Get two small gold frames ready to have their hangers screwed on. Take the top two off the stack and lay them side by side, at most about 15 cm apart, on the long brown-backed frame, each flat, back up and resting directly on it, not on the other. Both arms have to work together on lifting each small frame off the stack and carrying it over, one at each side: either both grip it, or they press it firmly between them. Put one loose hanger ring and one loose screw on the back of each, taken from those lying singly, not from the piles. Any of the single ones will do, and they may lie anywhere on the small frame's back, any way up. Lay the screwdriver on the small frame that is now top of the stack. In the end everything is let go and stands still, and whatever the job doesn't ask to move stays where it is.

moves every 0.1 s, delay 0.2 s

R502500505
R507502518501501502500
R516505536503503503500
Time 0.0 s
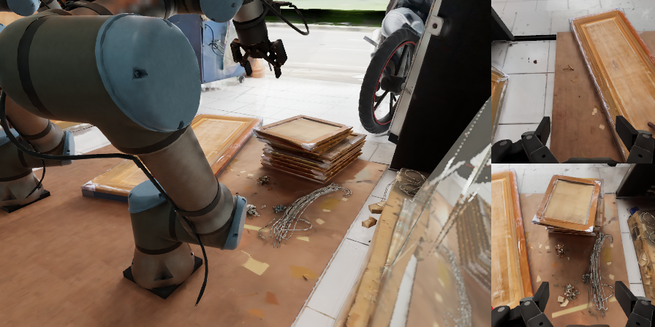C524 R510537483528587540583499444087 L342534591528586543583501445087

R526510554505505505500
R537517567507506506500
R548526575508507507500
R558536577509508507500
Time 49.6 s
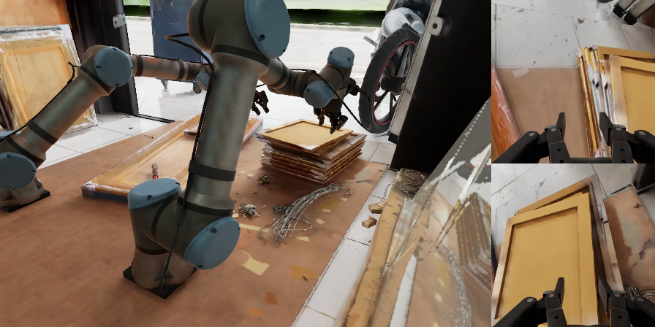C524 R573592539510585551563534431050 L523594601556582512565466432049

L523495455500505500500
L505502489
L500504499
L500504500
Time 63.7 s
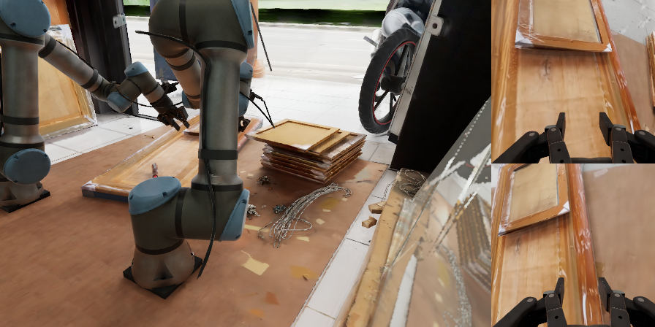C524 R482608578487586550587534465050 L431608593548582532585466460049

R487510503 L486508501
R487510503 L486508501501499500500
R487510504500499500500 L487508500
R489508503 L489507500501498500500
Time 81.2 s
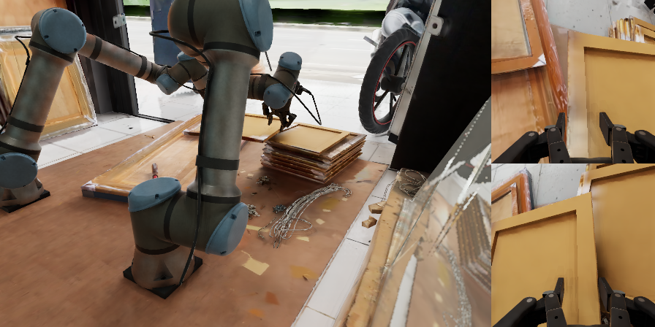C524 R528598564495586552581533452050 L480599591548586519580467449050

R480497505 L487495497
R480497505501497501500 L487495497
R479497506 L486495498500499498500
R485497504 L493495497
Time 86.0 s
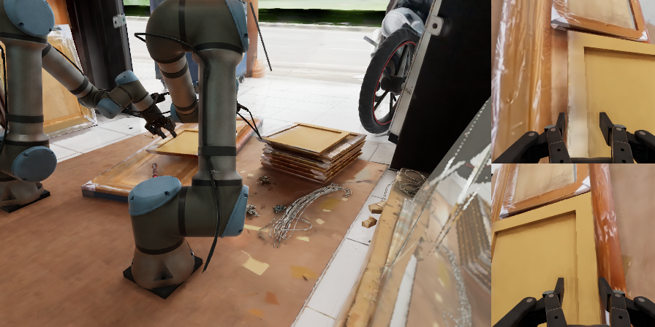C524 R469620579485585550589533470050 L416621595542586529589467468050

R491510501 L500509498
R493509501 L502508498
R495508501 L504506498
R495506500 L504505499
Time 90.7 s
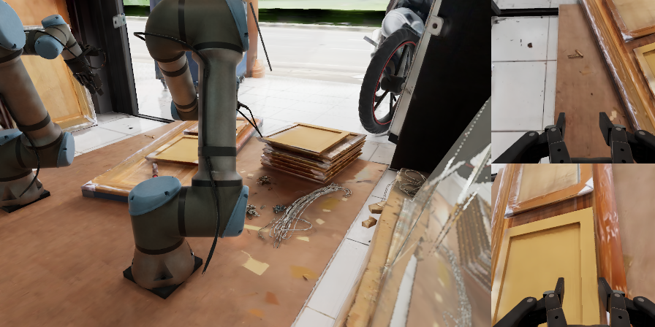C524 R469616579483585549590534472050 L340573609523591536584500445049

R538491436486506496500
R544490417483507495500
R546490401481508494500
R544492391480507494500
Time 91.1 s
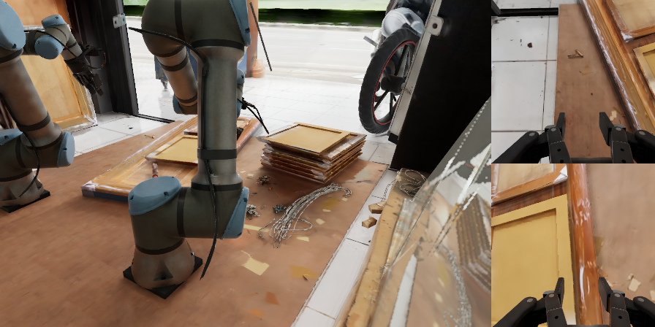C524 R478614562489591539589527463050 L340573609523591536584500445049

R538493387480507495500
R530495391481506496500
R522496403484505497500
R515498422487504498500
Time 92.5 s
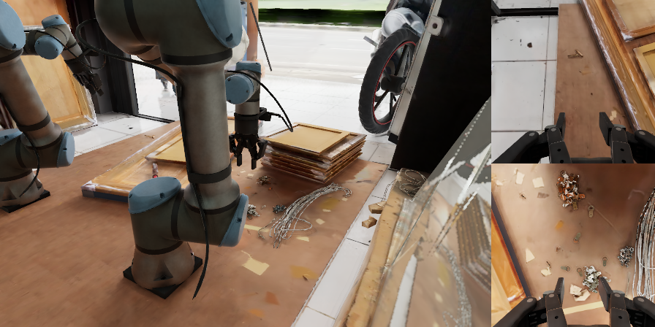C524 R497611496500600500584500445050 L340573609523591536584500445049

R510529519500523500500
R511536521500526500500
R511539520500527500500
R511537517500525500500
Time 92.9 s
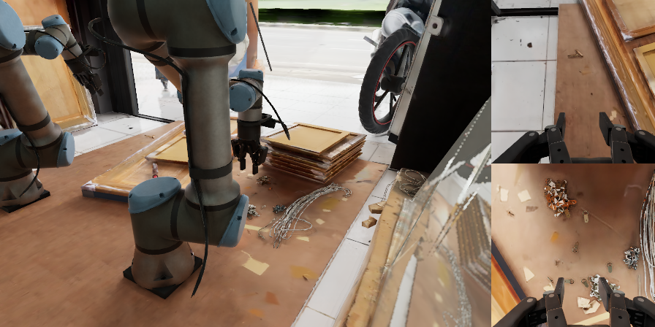C524 R500620502500600500568500426050 L340573609523591536584500445049

R509532512500521500500
R505521507500514501500
R502510503500507501500
R500503500
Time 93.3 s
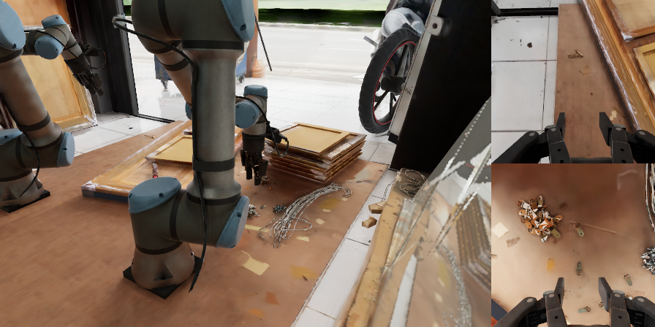C524 R504631507500600500547500412050 L340573609523591536584500445049

hold
hold
hold
R500506500500500500474
R500512500500500500474
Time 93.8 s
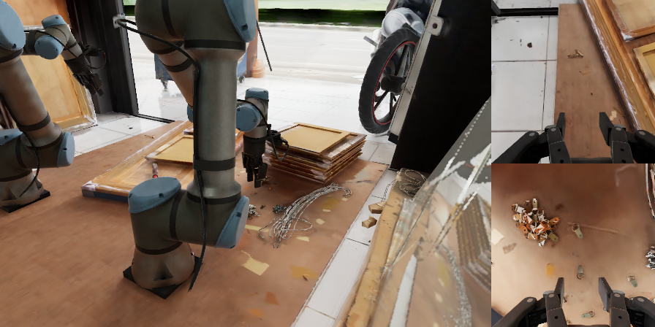C524 R504632507500600500544500410050 L340573609523591536584500445049

R500517499500500500475
R500517499500500500490
R500515499
R500513499
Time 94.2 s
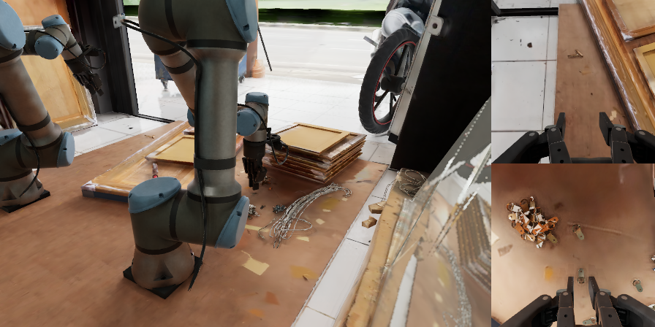C524 R504636507500600500544500410023 L340573609523591536584500445049

R500509499
R500506499
R500503499
R500502499
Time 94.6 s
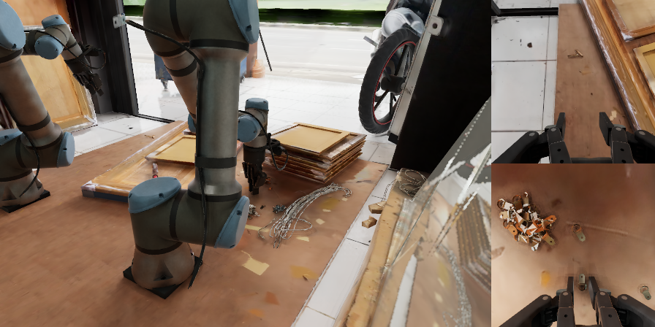C524 R504640507500600500544500410023 L340573609523591536584500445049

R500502499499500500476
R500501499499500500476
R500501499500500500476
R500500500500500500490
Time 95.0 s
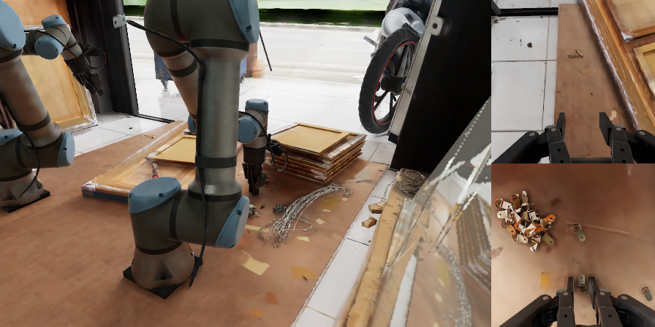C524 R504641507500600499543500410010 L340573609523591536584500445049

R500500500500500500490
R500500500500500500490
hold
hold
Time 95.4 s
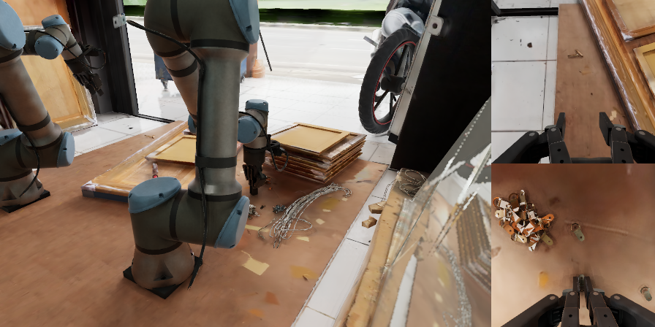C524 R504641507500600499543500410010 L340573609523591536584500445049

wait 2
R500496500
R500492500
R500486500
R500484501
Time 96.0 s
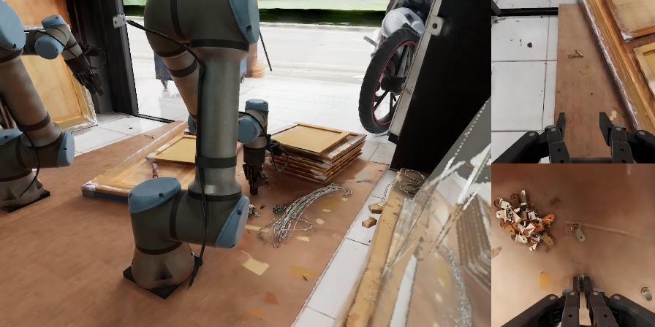C524 R504640507500600500543500410010 L340573609523591536584500445049

R500482501
R500483501
R501483501
R501483501
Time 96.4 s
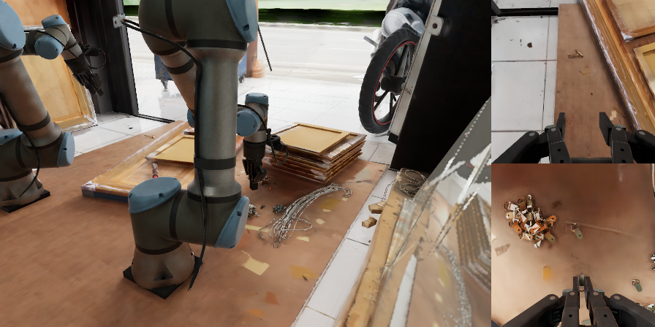C524 R504635506500600500543500410010 L340573609523591536584500445049

R500487502
R500493501
hold
hold
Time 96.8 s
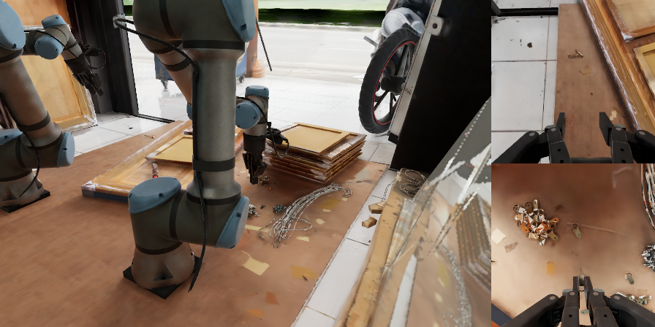C524 R504630507500600500543500410010 L340573609523591536584500445049

hold
R497498509500496500490
R486495532500487500490
R468490562500473500490
R446487588500462500490
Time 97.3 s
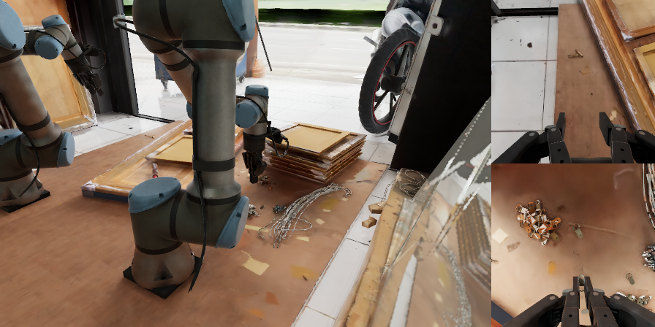C524 R503629509500600500546500411010 L340573609523591536584500445049

R426485600500454499490
R409486602500451499490
R400488592500451500490
R400491577499455500490
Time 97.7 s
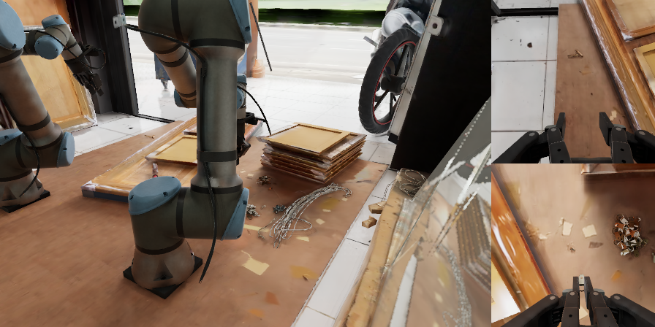C524 R483624540500600500582500443010 L340573609523591536584500445049

R414494556499464500490
R442497533500477500490
R474500514500490500490
R493501503
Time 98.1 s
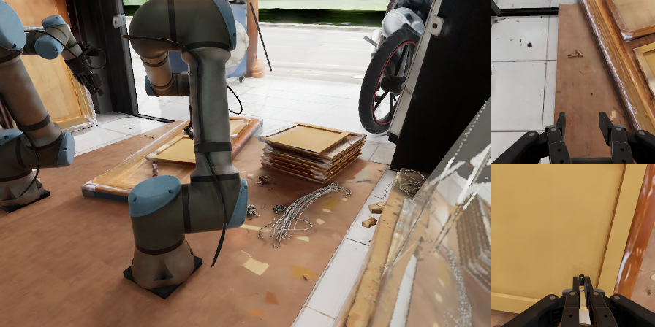C524 R451621568500600500600500492010 L340573609523591536584500445049

hold
hold
hold
R500507500
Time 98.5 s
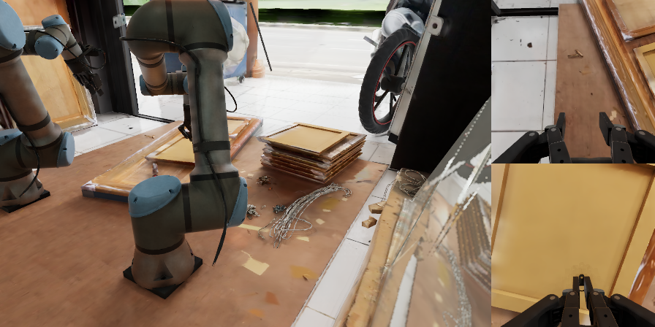C524 R447621570500600500600500498010 L340573609523591536584500445049

R500512500
R500515500
R500512499
R500510499
R500506499500500500514
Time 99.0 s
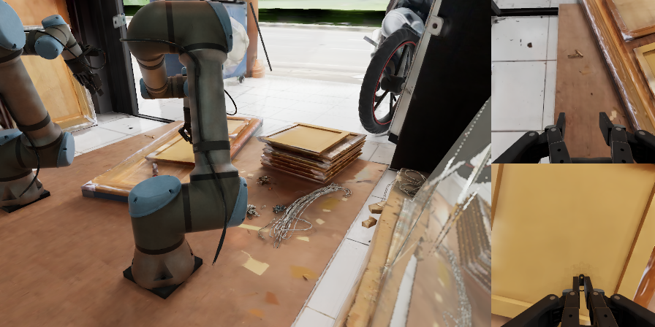C524 R447624570500600500600500498010 L340573609523591536584500445049

R500504499500500500514
R500501499500500500514
R500501499500500500506
hold
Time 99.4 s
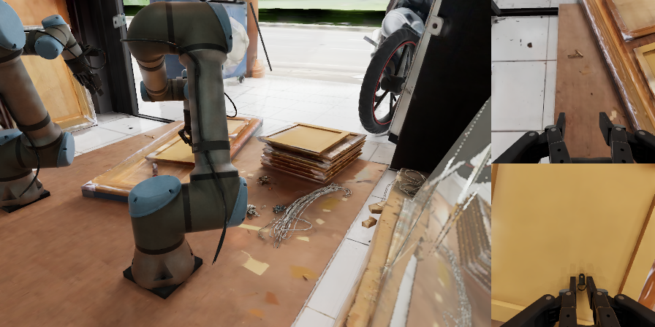C524 R447626570500600500600500498024 L340573609523591536584500445049

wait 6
R500494500
R500488500
R500483501
R500482501
R500482501
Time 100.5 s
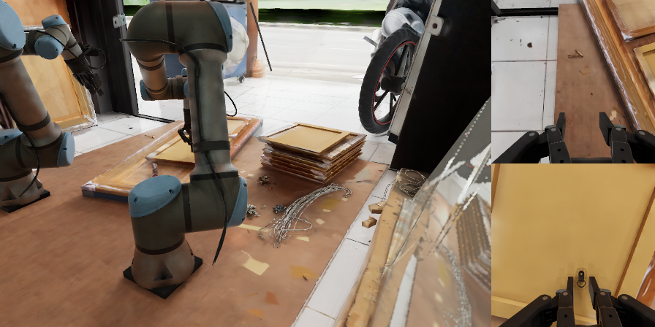C524 R447624569500600500600500498024 L340573609523591536584500445049

R500482501
R500482501
R500488501
R500494501
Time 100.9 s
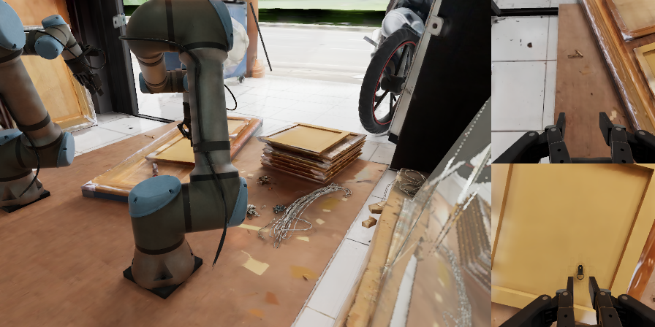C524 R447618569500600500600500498024 L340573609523591536584500445049

hold
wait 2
R531509490
R596528461
R648545426
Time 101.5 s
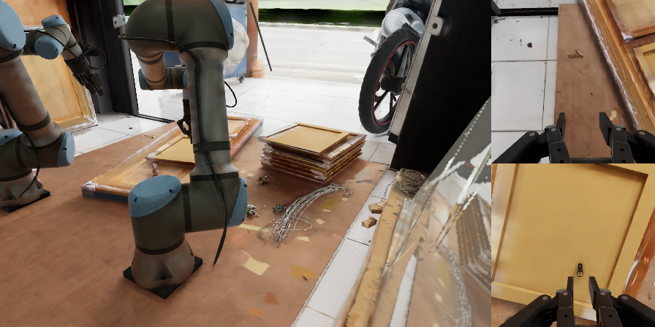C524 R448616569500600500600500498024 L340573609523591536584500445049

R607532442
R567521454
R524507482
R519506484
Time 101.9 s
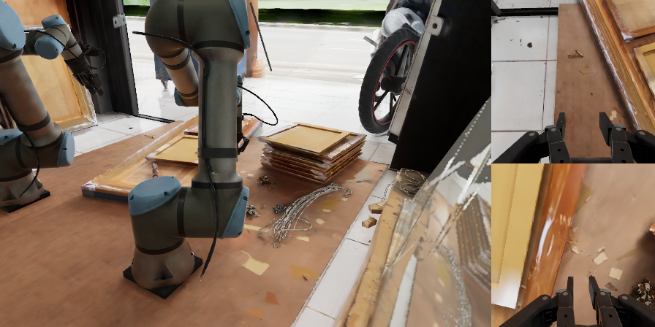C524 R486628549500600500600500497024 L340573609523591536584500445049

hold
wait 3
R500506500
R500512499
R500517499
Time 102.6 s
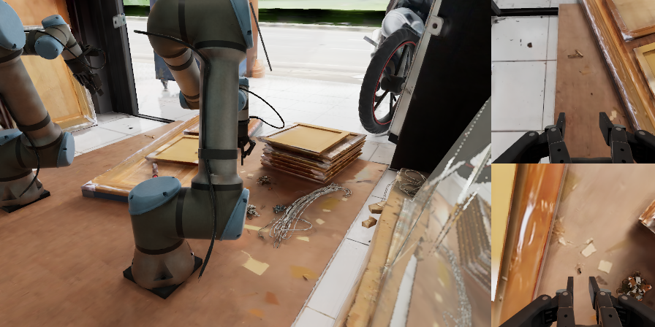C524 R491630545500600500600500498024 L340573609523591536584500445049

R500518498
R500518499
R500516499
R500514499
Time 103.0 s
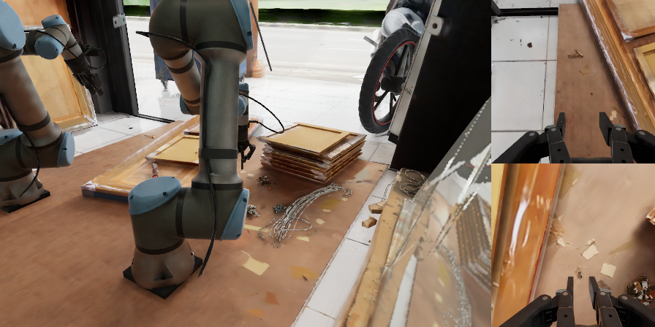C524 R491635545500600500600500498024 L340573609523591536584500445049

R500513499
R500510499
R500507500
R500504500
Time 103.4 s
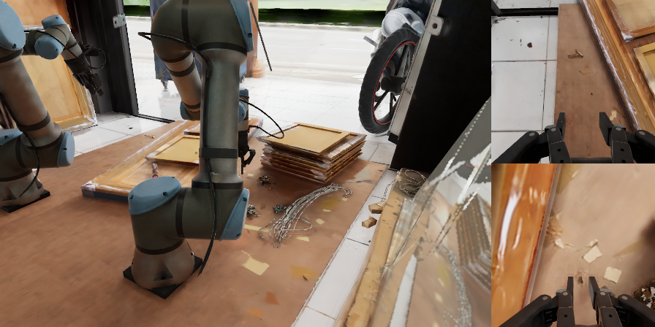C524 R491639544500600500600500498024 L340573609523591536584500445049

R500504500
R500503500499500500476
R500502499499500500476
R500501500500500500476
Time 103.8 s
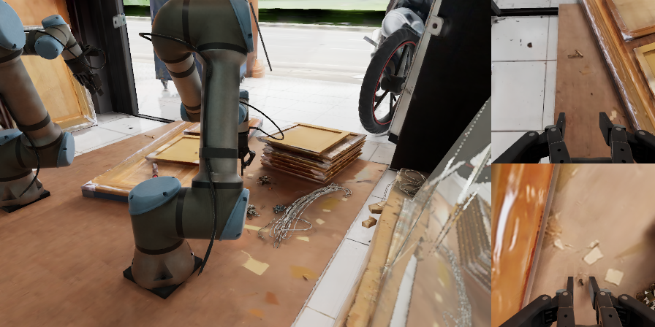C524 R491641544500600500600500498024 L340573609523591536584500445049

R500501500500500500492
hold
hold
hold
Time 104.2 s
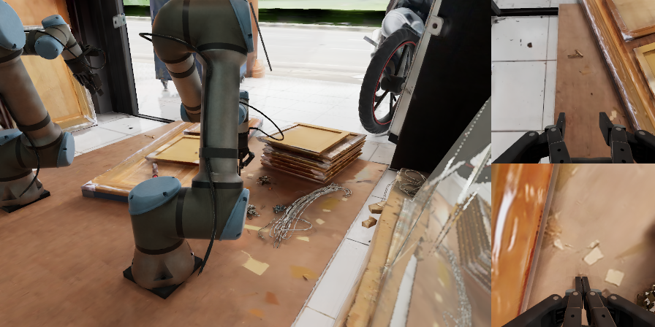C524 R491641544500600500600500498004 L340573609523591536584500445049

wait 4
R500496500
R500492500
R500487500
R500483502
R500482501
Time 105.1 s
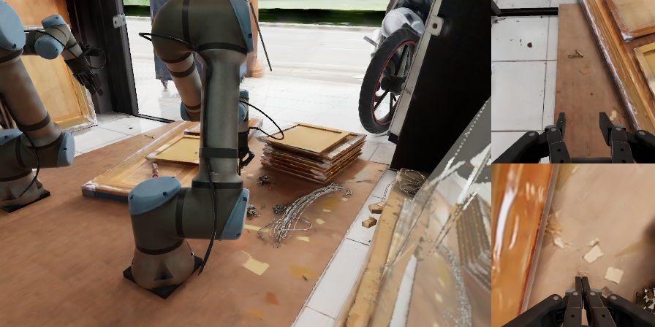C524 R491640544500600499600500498004 L340573609523591536584500445049

R500481501
R500482501
R500484502
R500484501
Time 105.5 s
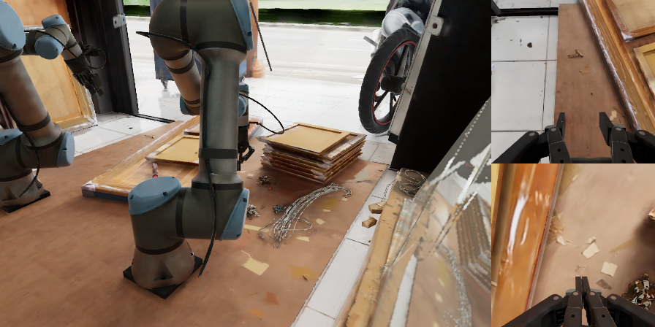C524 R491633544500600499600500498004 L340573609523591536584500445049

R500483501
R500481501
R500482501
R500482501
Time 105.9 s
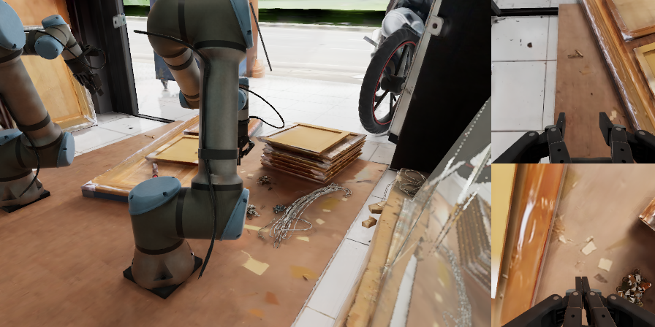C524 R491628544500600499600500498004 L340573609523591536584500445049

R500484501
R500490501
R500496500
hold
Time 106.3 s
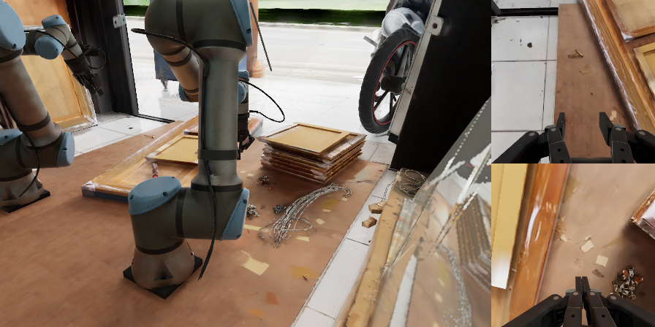C524 R491623544500600499600500498004 L340573609523591536584500445049

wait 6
R493499510500498500496
R473497536500494500496
R446496567500489500496
R421497586500486500496
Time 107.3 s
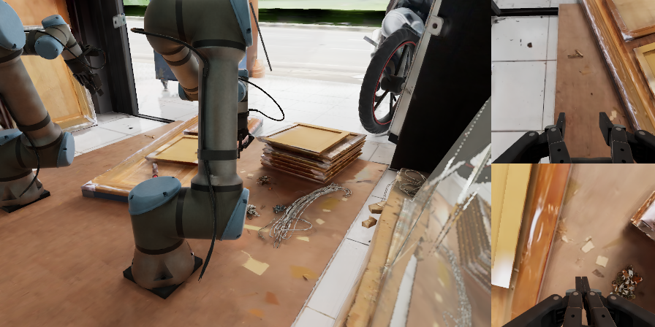C524 R489622547500600499600500499004 L340573609523591536584500445049

R409499585500485500496
R413501570500487500496
R437503545500491500496
R470503520500496500496
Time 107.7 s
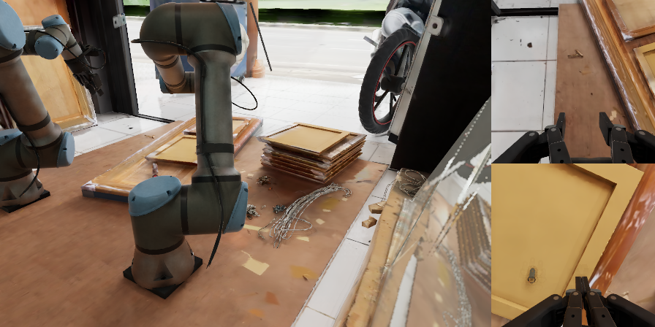C524 R458621579500600500598500518004 L340573609523591536584500445049

R492502505
hold
hold
hold
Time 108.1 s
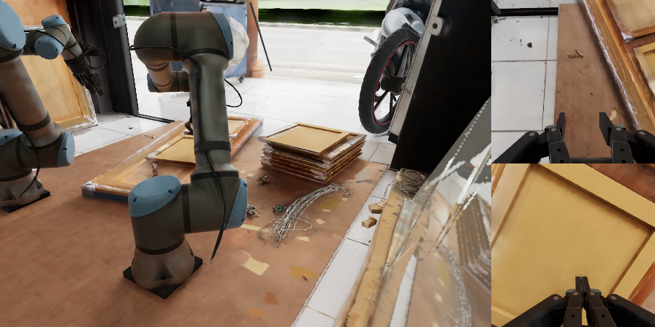C524 R451621584500600500598500521003 L340573609523591536584500445049

R500506500
R500510500
R500513500
R501512500
R501511499
R500507499499500500520
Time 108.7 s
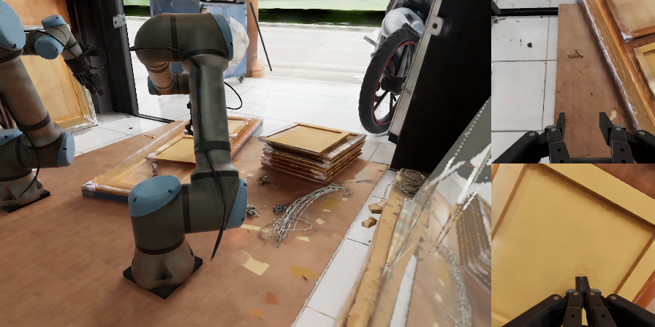C524 R451625584500600500598500521003 L340573609523591536584500445049

R500504499499500500520
R500501500500500500520
R501500500500500500509
R501500500
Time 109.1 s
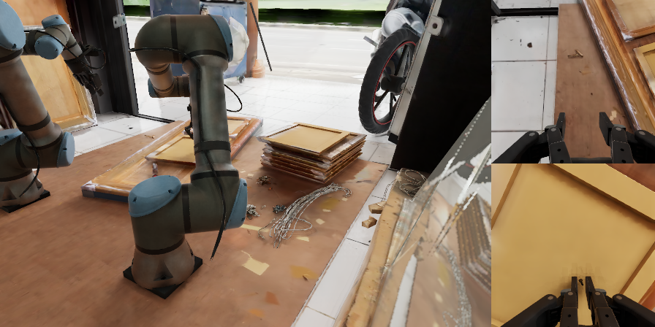C524 R451626584500600499598500521019 L340573609523591536584500445049

hold
hold
hold
hold
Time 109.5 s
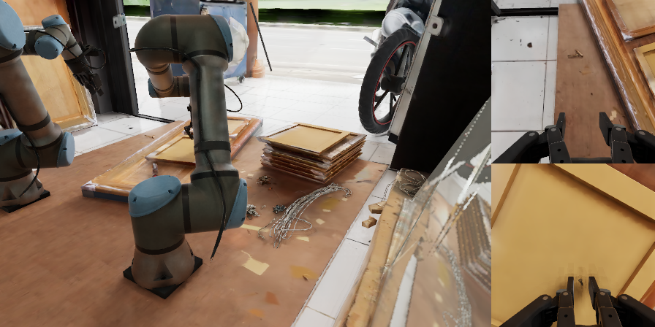C524 R451626584500600499598500521023 L340573609523591536584500445049

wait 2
R500495500
R500489500
R500483500
R500481500
R500481500
R500486500
R500492500
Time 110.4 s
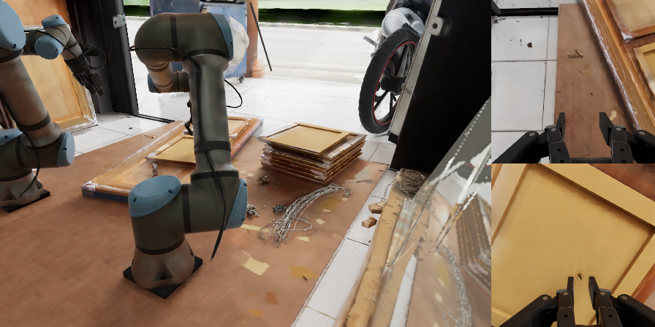C524 R451621584500600499598500521023 L340573609523591536584500445049

R500497500
R500498500
hold
hold
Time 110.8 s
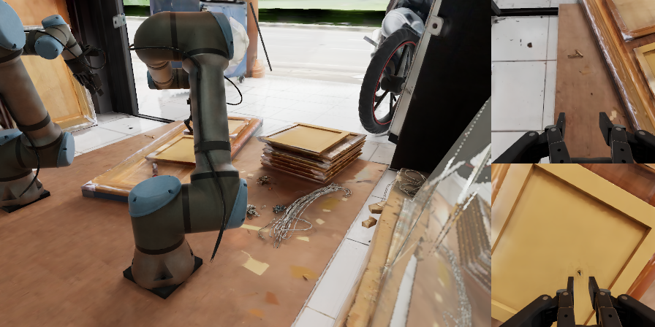C524 R451619584500600499598500521023 L340573609523591536584500445049

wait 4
R502500496
R511500486500497500500
R522500471500493500500
R534501455500489500500
R541503439501487500500
R545506426501486500500
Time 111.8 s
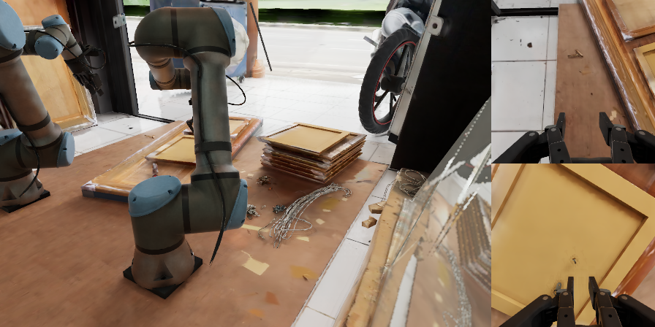C524 R457618575500600499596500528023 L340573609523591536584500445049

R546509415500484500500
R544512408500483500500
R541516402500482500500
R535518402500483500500
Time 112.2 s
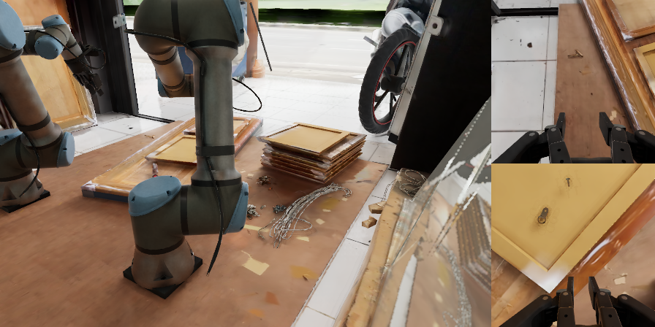C524 R473621545500600500588500547023 L340573609523591536584500445049

R529520405499484500500
R523520414500486500500
R517519426500488500500
R511516443500491500500
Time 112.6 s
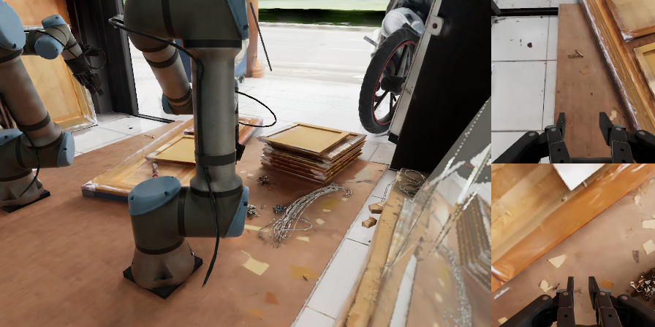C524 R484628510500600500577500564023 L340573609523591536584500445049

R506510464500495500500
R502505484
R501501496
hold
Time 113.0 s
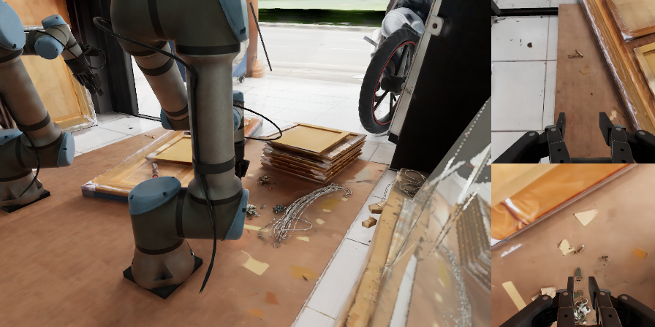C524 R486632495500600500572500570023 L340573609523591536584500445049

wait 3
R500507500
R500513500
R500517499
R500517498
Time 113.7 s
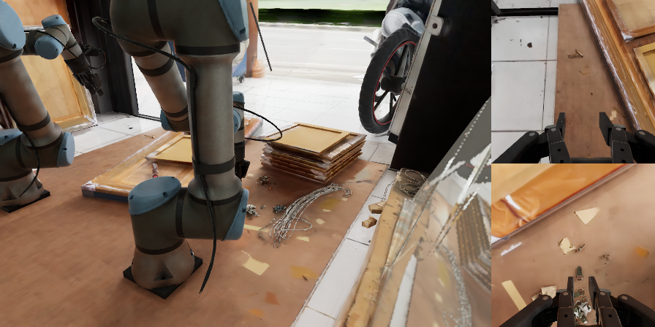C524 R486633495500600500571500570023 L340573609523591536584500445049

R500511498
R500510498
R500509499
R500510499
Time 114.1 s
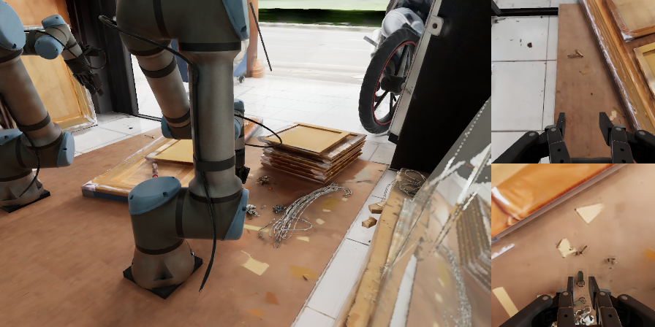C524 R486638494500600500571500570023 L340573609523591536584500445049

R500507499
R500504499
R500503499
R500502499499500500476
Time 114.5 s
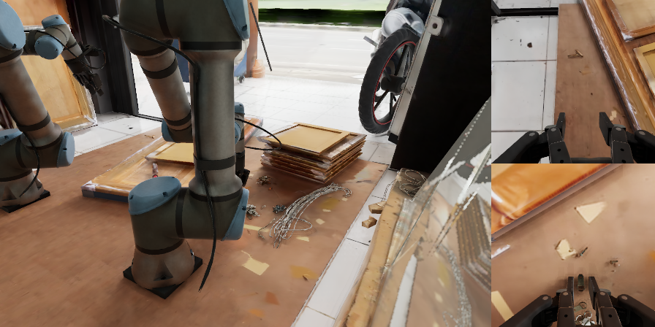C524 R486641494500600500571500570023 L340573609523591536584500445049

R500501499499500500476
R500501499500500500477
R500500500500500500490
R500500500500500500489
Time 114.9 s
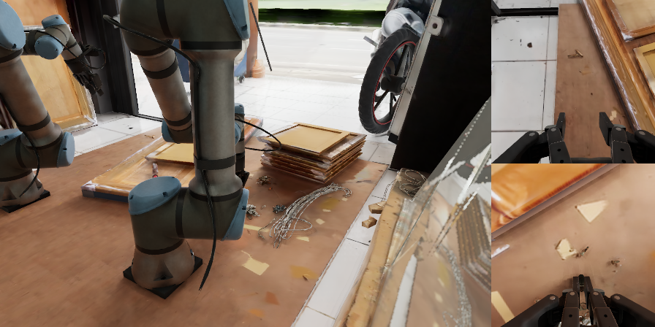C524 R486641494500600500571500570010 L340573609523591536584500445049

R500500499499500500489
hold
hold
hold
